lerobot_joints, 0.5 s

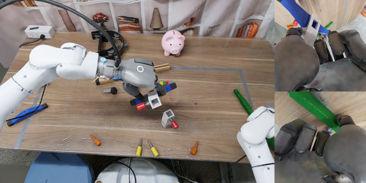R joints -59 -32 -4 -102 -74 -61 54, 469 -520 10, 0 0 -100, -32 95 0, 16, tips -34 -152 231, -34 -176 231, -9 -140 134, 11 -142 126, 27 -153 114. L joints 10 46 48 -100 34 -50 -18, 440 -46 238, 6 -32 -95, 30 -90 32, 31, tips -40 149 227, -40 189 228, -13 148 138, 9 151 137, 24 157 119. Camera 111 -3 786, 53 2 -85, 3 -100 0
{"right_j1.pos": -58.6, "right_j2.pos": -32.4, "right_j3.pos": -4.3, "right_j4.pos": -101.8, "right_j5.pos": -74.3, "right_j6.pos": -61.3, "right_j7.pos": 54.1, "right_grip.pos": 16, "right_thumb_x.pos": -33.8, "right_thumb_y.pos": -152.2, "right_thumb_z.pos": 231.3, "right_index_x.pos": -34.1, "right_index_y.pos": -175.9, "right_index_z.pos": 231.4, "right_middle_x.pos": -8.6, "right_middle_y.pos": -139.9, "right_middle_z.pos": 134.0, "right_ring_x.pos": 11.1, "right_ring_y.pos": -142.1, "right_ring_z.pos": 126.2, "right_little_x.pos": 27.1, "right_little_y.pos": -152.7, "right_little_z.pos": 113.8, "left_j1.pos": 10.1, "left_j2.pos": 46.1, "left_j3.pos": 48.1, "left_j4.pos": -99.9, "left_j5.pos": 34.2, "left_j6.pos": -50.3, "left_j7.pos": -18.4, "left_grip.pos": 33, "left_thumb_x.pos": -40.0, "left_thumb_y.pos": 149.1, "left_thumb_z.pos": 227.5, "left_index_x.pos": -40.1, "left_index_y.pos": 188.7, "left_index_z.pos": 228.3, "left_middle_x.pos": -13.0, "left_middle_y.pos": 148.4, "left_middle_z.pos": 138.3, "left_ring_x.pos": 9.0, "left_ring_y.pos": 150.8, "left_ring_z.pos": 137.3, "left_little_x.pos": 24.0, "left_little_y.pos": 157.3, "left_little_z.pos": 119.4}

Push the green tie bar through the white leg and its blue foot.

{"right_j1.pos": -58.2, "right_j2.pos": -34.9, "right_j3.pos": -2.9, "right_j4.pos": -106.7, "right_j5.pos": -81.0, "right_j6.pos": -61.5, "right_j7.pos": 64.6, "right_grip.pos": 0, "right_thumb_x.pos": -33.8, "right_thumb_y.pos": -152.2, "right_thumb_z.pos": 231.3, "right_index_x.pos": -34.1, "right_index_y.pos": -175.9, "right_index_z.pos": 231.4, "right_middle_x.pos": -8.6, "right_middle_y.pos": -139.9, "right_middle_z.pos": 134.0, "right_ring_x.pos": 11.1, "right_ring_y.pos": -142.1, "right_ring_z.pos": 126.2, "right_little_x.pos": 27.1, "right_little_y.pos": -152.8, "right_little_z.pos": 113.8, "left_j1.pos": 10.1, "left_j2.pos": 46.1, "left_j3.pos": 48.1, "left_j4.pos": -99.9, "left_j5.pos": 34.2, "left_j6.pos": -50.3, "left_j7.pos": -18.4, "left_grip.pos": 0, "left_thumb_x.pos": -40.0, "left_thumb_y.pos": 149.0, "left_thumb_z.pos": 227.5, "left_index_x.pos": -40.1, "left_index_y.pos": 188.8, "left_index_z.pos": 228.3, "left_middle_x.pos": -13.0, "left_middle_y.pos": 148.4, "left_middle_z.pos": 138.3, "left_ring_x.pos": 9.0, "left_ring_y.pos": 150.8, "left_ring_z.pos": 137.3, "left_little_x.pos": 24.0, "left_little_y.pos": 157.3, "left_little_z.pos": 119.4}
